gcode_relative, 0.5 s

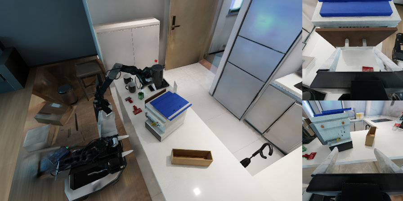R 126 -338 195, 100 0 -6, 0 -100 -10, 101. L 430 25 253, 26 -80 -54, -95 -31 0, 96. Camera 87 -825 1055, 27 66 -70, 93 -38 0

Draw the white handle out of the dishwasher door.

T2 G91 G1 X8.6 Y-21.5 Z-15.6 A0.0 B0.0 C-0.1 S96.1
